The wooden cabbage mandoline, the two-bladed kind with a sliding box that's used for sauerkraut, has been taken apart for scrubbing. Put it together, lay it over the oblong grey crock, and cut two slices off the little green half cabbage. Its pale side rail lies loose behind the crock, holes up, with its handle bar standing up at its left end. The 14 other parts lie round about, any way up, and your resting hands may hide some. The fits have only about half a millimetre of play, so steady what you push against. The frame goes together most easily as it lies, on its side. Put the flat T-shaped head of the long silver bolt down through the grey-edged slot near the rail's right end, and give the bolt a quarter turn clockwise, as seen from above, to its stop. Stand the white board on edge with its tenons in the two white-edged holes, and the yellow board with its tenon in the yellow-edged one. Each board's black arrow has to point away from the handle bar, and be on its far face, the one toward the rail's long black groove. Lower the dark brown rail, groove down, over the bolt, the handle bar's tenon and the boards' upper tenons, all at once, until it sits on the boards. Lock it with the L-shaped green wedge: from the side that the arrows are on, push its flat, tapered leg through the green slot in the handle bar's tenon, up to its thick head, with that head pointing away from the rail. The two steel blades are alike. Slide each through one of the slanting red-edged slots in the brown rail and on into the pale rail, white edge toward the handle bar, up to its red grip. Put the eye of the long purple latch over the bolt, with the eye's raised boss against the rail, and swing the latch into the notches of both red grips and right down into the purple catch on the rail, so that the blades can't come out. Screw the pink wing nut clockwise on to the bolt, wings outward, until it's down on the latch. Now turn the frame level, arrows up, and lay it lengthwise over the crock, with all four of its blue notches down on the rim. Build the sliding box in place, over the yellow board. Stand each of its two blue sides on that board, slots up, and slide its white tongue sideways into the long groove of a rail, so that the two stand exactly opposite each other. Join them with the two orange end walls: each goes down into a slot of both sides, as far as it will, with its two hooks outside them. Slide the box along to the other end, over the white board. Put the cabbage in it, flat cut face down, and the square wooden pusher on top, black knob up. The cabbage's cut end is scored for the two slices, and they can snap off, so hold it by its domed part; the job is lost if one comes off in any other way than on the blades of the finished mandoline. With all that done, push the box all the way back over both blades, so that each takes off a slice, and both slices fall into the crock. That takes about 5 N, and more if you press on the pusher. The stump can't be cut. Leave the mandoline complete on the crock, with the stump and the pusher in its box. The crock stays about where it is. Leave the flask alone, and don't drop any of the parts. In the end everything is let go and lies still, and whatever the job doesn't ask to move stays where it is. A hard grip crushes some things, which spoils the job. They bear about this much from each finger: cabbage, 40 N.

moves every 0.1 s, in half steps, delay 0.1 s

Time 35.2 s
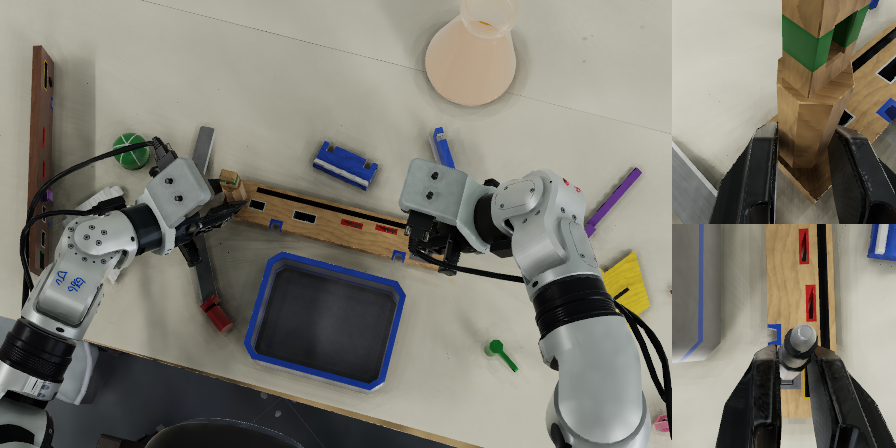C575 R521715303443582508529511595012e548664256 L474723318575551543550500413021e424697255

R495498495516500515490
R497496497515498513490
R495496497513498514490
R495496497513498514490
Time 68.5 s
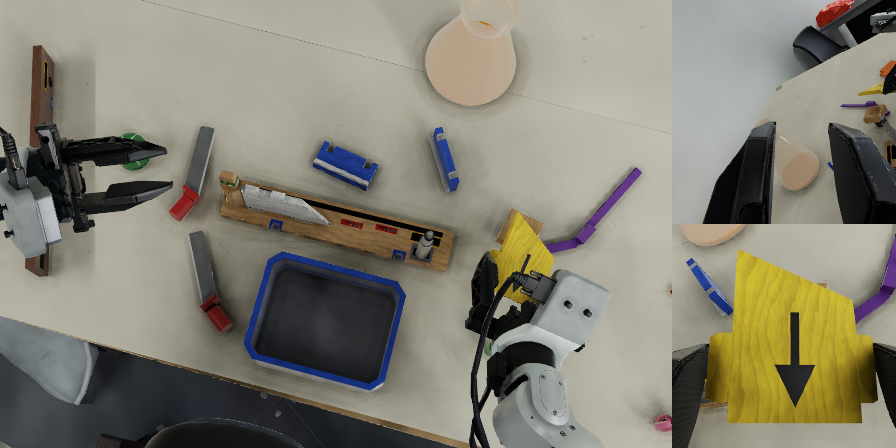C575 R543706294507551586589535472073e554688213 L469657304600502507504567426024e413679260

R394404519546440506490 L541486489556540531500
R393406517547440508490 L541488489555536535500
R393410515547438508490 L539494492555534537500
R390414512545440511490 L539496492556532539500
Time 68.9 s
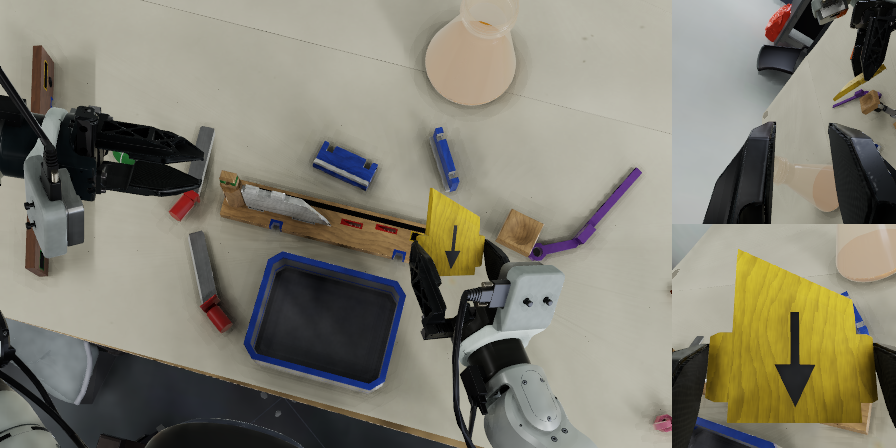C575 R524690297470526592588544517073e554688215 L476652301597521487475587458024e422673273

R398420512541444510490 L540502493556528541500e538424535
R404424511539448510490 L541506493557526545500
R426442508530460506490 L541514493557524545500
R444458506523470503490 L543522493555524545500
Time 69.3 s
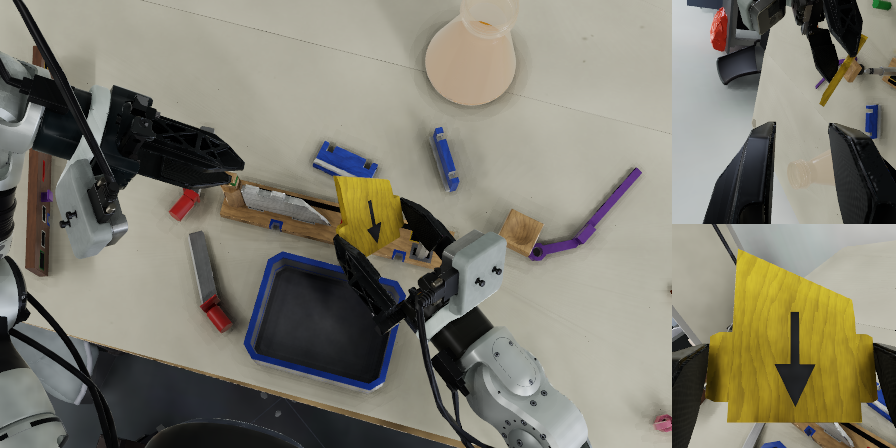C575 R505677299438501579572541556073e553690225 L483650300586549485450586498024e429660279

R472474504515484501490 L540540495553518546500
R490484502508494500490 L542556497551514544500
R500490502 L536562496535510531500
R500488502506502499490 L530556496525506519500e495494497
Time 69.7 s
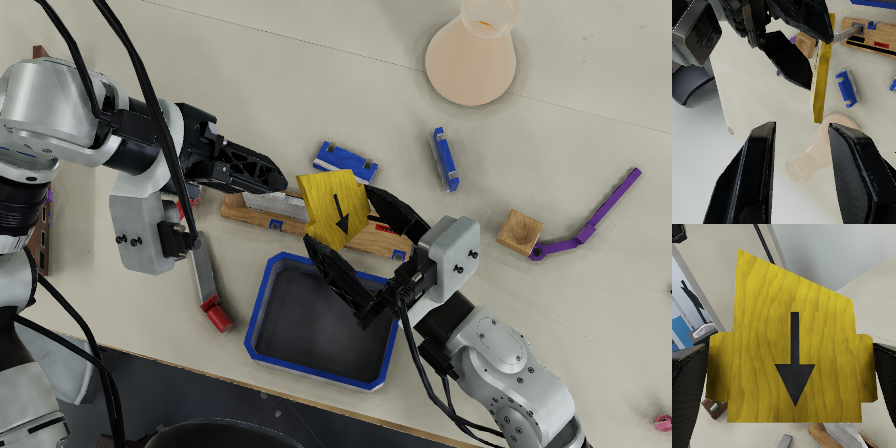C575 R500674299430496572565539565073e552690230 L489657299569573496431567528024e433653280

R500488502506502499490 L518534496512504508500e490492494
R502488502506502499490 L507516496505502505500
R500488502 L507500494
R500492502 L505494497
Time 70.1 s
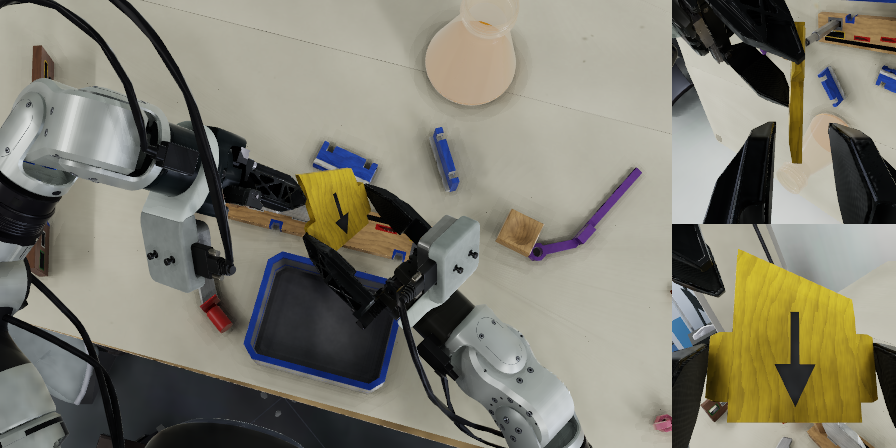C575 R499673300430495572565539566073e552690230 L491664299564577500428560534024e432652280

R502496502 L505492497
L505492497
L505494497
L503496497
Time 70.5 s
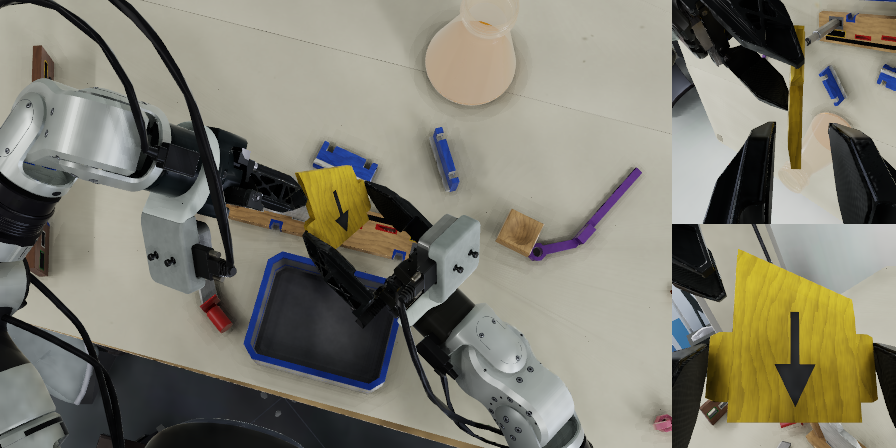C575 R499672300431494572565538566073e552690230 L492663299564577501428560534024e432652280

L503498497
hold
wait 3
L511510504
L520518506500502502500
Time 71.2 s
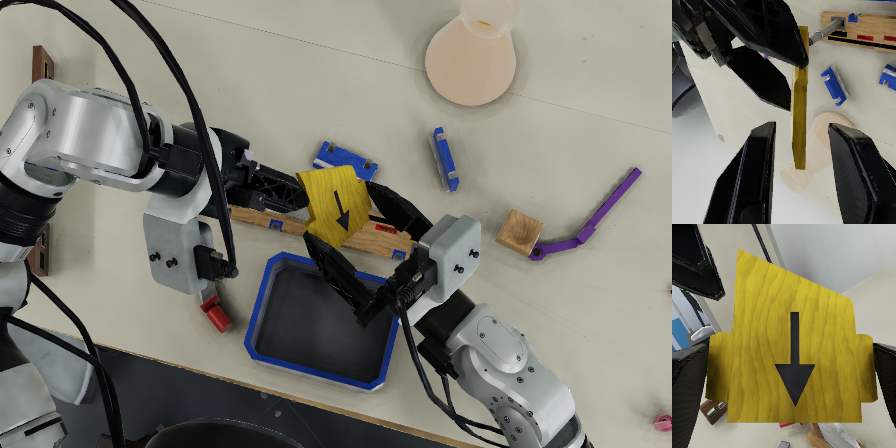C575 R500672300431494572565537566073e552690230 L492663298564577500428560535024e433652280

L516520509
L512520510
L510520506
L509520504e500498500
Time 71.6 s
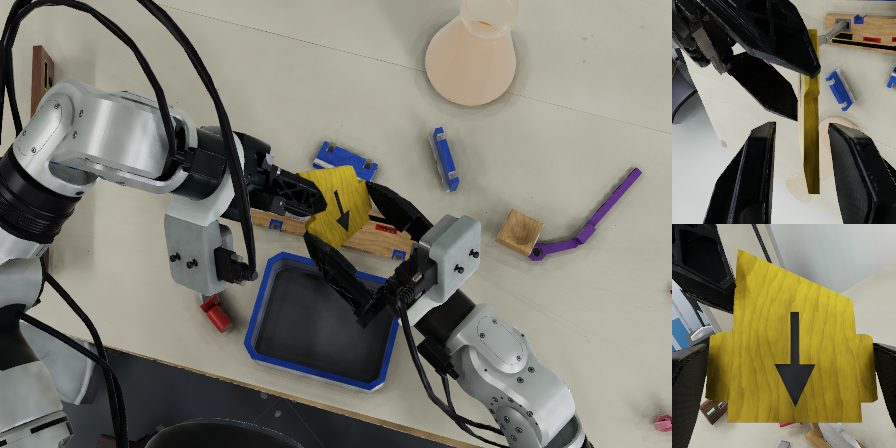C575 R500672300431495572565537566073e552690230 L496666298564577500428559536024e435653281

L509518504e498498498
L507516503
L507514503
L509514502
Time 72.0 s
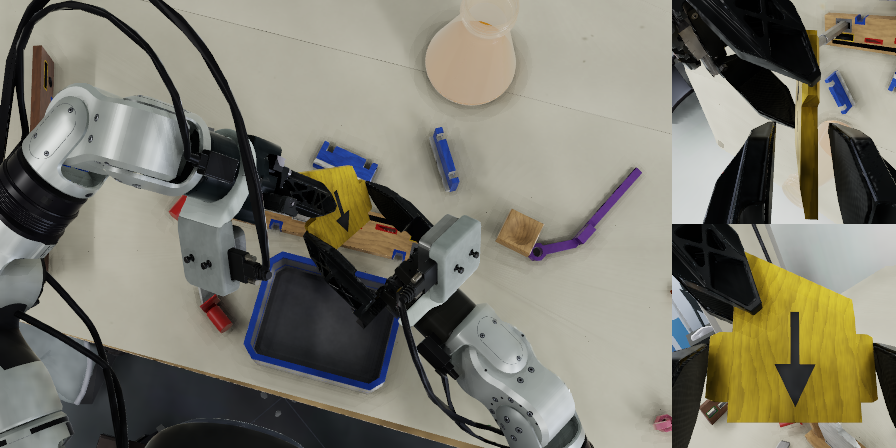C575 R500672300431495572565537566073e552690230 L498668299564577500428560536024e435653281

L507514503
L503510503500498502476
L500506502500498502476
L500504502500500500490
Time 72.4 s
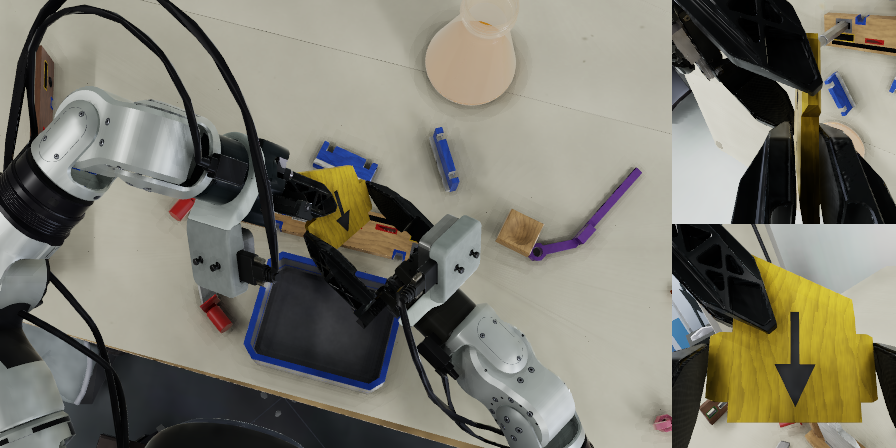C575 R500672300431494572565537566073e552690230 L499670299563577500428559536008e435653282

L500502500500500500494
L500502500500500500494
L500502500500500500494
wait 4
R498498498500500500514
R498498498500500502512
